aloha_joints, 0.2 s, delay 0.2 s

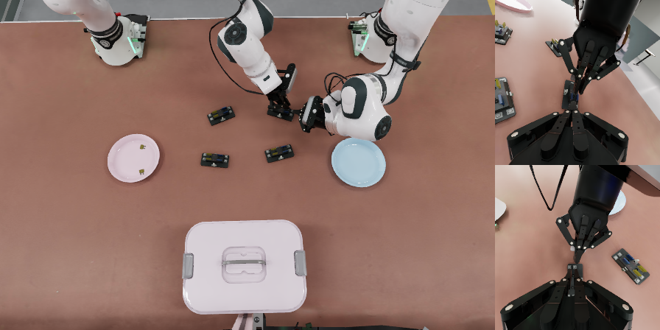R joints 68 35 1 -111 38 173 -38, 285 137 71, 9 47 -88, 94 -32 -8, 10. L joints -23 24 -6 -132 -56 123 116, 307 178 55, -52 -56 -65, -85 30 43, 0. Camera 869 28 1034, -35 -3 -94, -1 100 -2
[-0.396, 0.418, -0.104, -2.307, -0.975, 2.152, 2.032, 0.00, 1.192, 0.610, 0.011, -1.942, 0.672, 3.025, -0.671, 0.11]

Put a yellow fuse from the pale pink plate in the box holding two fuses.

[-0.399, 0.430, -0.104, -2.291, -0.968, 2.153, 2.021, 0.00, 1.202, 0.574, 0.001, -1.988, 0.672, 3.026, -0.658, 0.10]
